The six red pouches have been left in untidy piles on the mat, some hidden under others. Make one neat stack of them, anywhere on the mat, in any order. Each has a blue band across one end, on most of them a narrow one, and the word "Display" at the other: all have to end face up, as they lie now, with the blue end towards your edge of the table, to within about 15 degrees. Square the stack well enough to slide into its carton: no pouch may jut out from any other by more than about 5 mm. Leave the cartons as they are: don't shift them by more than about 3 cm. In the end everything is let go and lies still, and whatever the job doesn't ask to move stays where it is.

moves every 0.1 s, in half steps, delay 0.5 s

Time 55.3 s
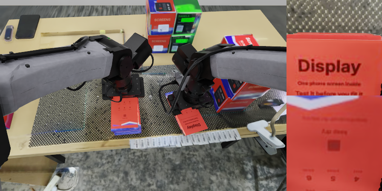C558 R537639318500600505594499534082 L484628328497596527599500510082

R492476520507604507500 L500504497
R493484517505586507500 L500504497
R494496516502558503500 L500504497
R495508511500536500500 L499502496
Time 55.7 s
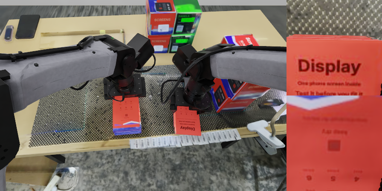C558 R537639317502600502599498490082 L485629328496596526599501511082

R494510509499522498500
R494506512500514500500
R490494514504510502500
R490494514504508502500
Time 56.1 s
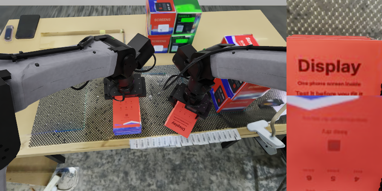C558 R537639317502600501587498450082 L485629329496596526599501511081

R490494514504508502500
R491494516504506502500
R491492516504506502500
R491492516504506502500
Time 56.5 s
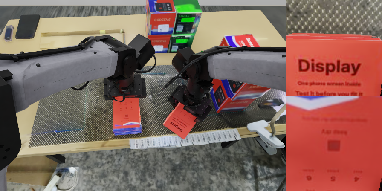C558 R537641316504600498579496439082 L485630328495597525599502511081

R492494513504506502500
R494494509
R495494506
R496494505
R498496504
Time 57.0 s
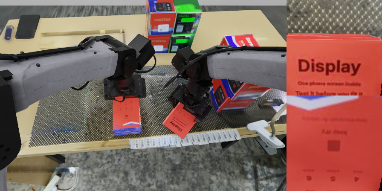C558 R537641317504600498579496438082 L485630328495597525599502511081

R498496504
R498496504
R498496501
hold
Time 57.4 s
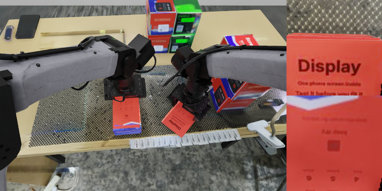C558 R537641318503600499577497436082 L485630328495597525599502511081

hold
R500498500500498500514 L500500500500500500514
R500498500500498500513 L500500500500500500513
R500498500500498500509 L500500500500500500509
hold
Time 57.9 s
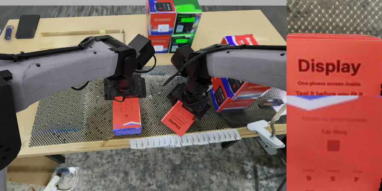C558 R536641318503600499577497436082 L485630328495597525599502511081

hold
hold
R498490501503498500500 L501492502502500499500
R498484504504498502500 L501486502503500498500
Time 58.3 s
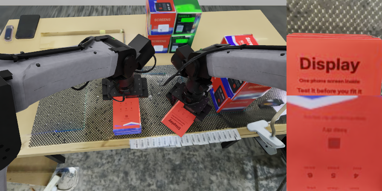C558 R536641318503600499577497436093 L485630328495597525599502511093

R494466509511498505500 L503466505508500494500
R492446513516498509500 L505448507511500492500
R491426518522500511500 L506428508516500489500
R489414520525500512500 L507408510519500485500
R492426513518492509500 L499384506515498487500
R495444506511484505500 L488372501511500492500
R496460498503454498500 L459378490507500495500
R495466489501428494500 L427388475502500499500
R494470485501398492500 L394410459
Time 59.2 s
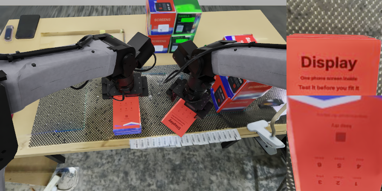C558 R535635320500600505577503436093 L486626328497596528599500511093

R492474481502378489500 L371430456494502502500
R491478480504366488500 L363458447491504504500
R487480482506358488500 L369472445490506502500
R483484480508352490500 L377486442490510502500
